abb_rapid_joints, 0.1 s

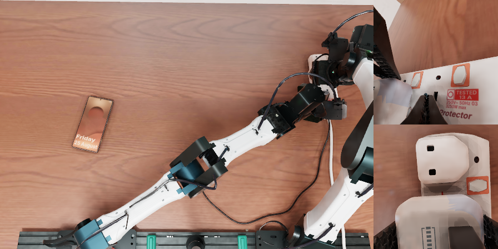R joints -17 122 89 -36 -8 -17, 473 -375 54, 39 2 -92, 3 -100 -1, 65. L joints -58 172 152 -1 -1 45, 419 -380 40, 52 -77 -38, -73 -17 -66, 0. Camera 31 35 888, 32 -1 -95, 1 -100 1
T_ROB_R: MoveAbsJ [-16.6,121.5,89.4,-35.9,-8.1,-17.1], vmax, fine, tool0;
T_ROB_R: g_MoveTo 64.8;
T_ROB_L: MoveAbsJ [-58.1,172.4,152.3,-1.3,-0.7,45.2], vmax, fine, tool0;
T_ROB_L: g_MoveTo 0.0;

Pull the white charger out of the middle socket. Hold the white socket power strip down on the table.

T_ROB_R: MoveAbsJ [-16.3,122.3,88.6,-33.3,-8.4,-16.7], vmax, fine, tool0;
T_ROB_R: g_MoveTo 59.7;
T_ROB_L: MoveAbsJ [-58.0,171.6,149.9,-1.7,-0.5,45.2], vmax, fine, tool0;
